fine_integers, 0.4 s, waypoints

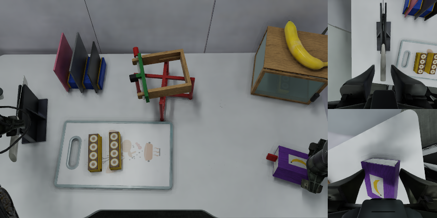R 231 -411 57, 4 -8 -100, -94 33 -7, 87. L 301 453 181, 12 6 -99, 12 -99 -4, 41. Camera 5 4 999, 41 2 -91, 2 -100 -2
23108,-41057,5684,17987,-25555,1433,8743,30055,45327,18083,-30811,-1834,-1979,4132

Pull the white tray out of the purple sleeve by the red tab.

22938,-40998,5595,17960,-25529,1339,9114,30049,45339,18088,-30801,-1837,-1988,4224
